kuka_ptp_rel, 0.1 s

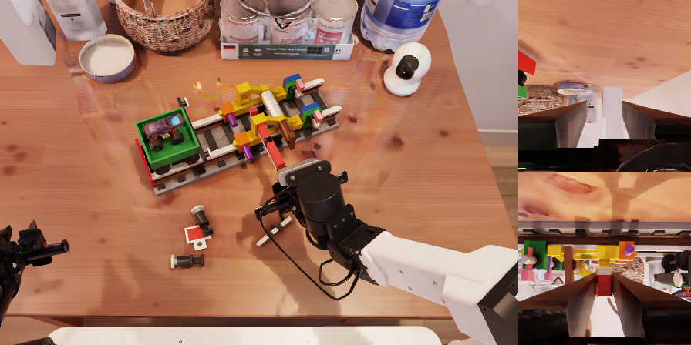R joints 38 93 37 25 14 6, 348 -62 90, 79 35 -51, -41 91 -1, 14. L joints 13 23 26 -39 1 -1, 206 349 150, 79 20 -58, -25 97 0, 34. Camera 3 -4 784, 45 -2 -90, 2 -100 3

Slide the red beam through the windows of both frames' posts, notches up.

R: PTP_REL {A1 -0.24, A2 0.91, A3 1.15, A4 -0.22, A5 -0.21, A6 -0.11}
R: GRIP(0.0)
L: GRIP(34.0)
